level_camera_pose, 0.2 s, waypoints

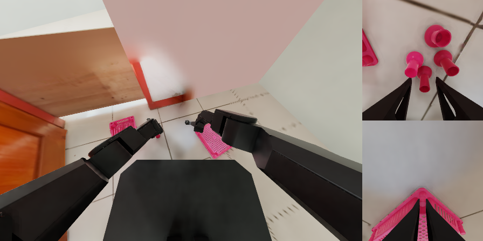R 134 734 334, 0 100 0, 26 0 97, 11. L -185 736 298, -1 100 0, 83 1 55, 47. Base. Camera 769, 0 87 50, 100 0 0
R534684334500600500526500597011 L454684325499600500583501555047 B500500500

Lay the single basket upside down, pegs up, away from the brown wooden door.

R533684333500600500525500597000 L454684325499600500583501555048
